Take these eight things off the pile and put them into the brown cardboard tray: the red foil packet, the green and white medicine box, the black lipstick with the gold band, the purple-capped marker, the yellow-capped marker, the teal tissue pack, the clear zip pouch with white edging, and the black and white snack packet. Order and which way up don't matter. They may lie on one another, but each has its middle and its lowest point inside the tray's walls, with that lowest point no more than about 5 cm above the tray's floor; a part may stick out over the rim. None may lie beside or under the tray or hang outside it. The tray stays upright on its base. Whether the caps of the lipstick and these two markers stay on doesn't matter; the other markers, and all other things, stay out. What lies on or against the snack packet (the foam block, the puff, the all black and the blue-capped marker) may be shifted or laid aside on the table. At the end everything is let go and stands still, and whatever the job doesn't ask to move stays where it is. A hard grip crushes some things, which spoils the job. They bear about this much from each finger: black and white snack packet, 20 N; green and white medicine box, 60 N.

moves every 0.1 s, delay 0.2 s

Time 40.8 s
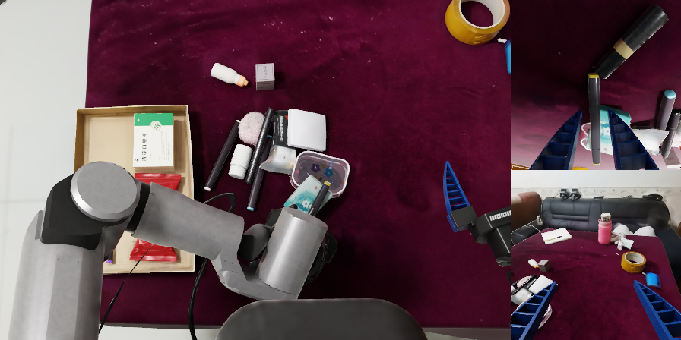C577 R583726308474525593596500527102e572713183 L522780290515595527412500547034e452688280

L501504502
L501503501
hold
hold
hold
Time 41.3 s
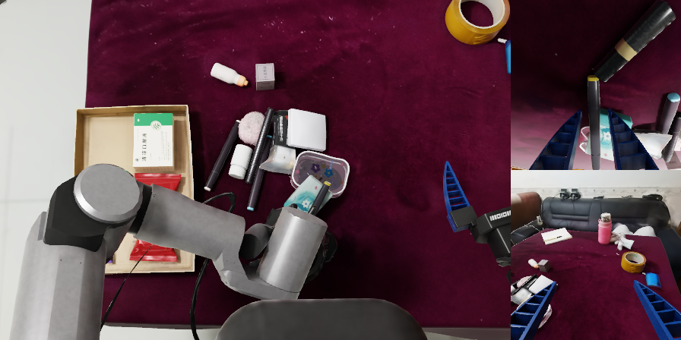C577 R583726308474525593596500527102e572713183 L522782290515595527412500547034e453689280

hold
L500500501500500500467
L500500501500500500467
L500500500500500500481
L500500500500500500488
L500500500500500500488
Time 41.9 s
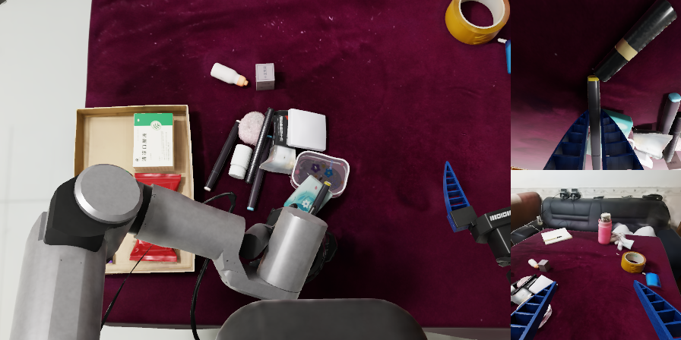C577 R583726308474525593596500527102e572713183 L522782290515595528412500547014e453688280

L500500500500500500488
L499487500
L499473500
L492463503498496500490
L484462502495493501490
L475467502493489501490
L472472501491487501490e479470507
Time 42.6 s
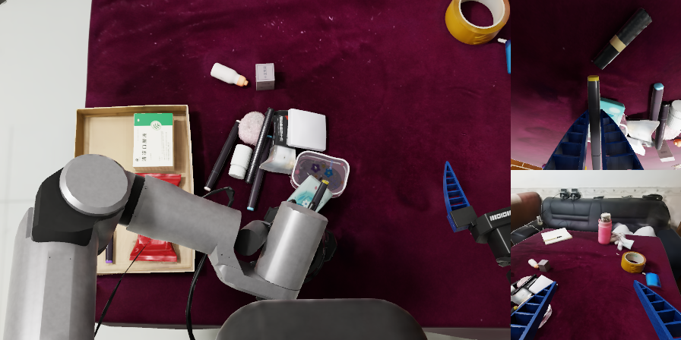C577 R583726308474525593596500527102e572713183 L520773289513596524410501544013e450683282

L468475501490486502490e479468506
L468474503491486502490
L472478502492488502490
L476481501494489501490
L487488501497494500490e490483500
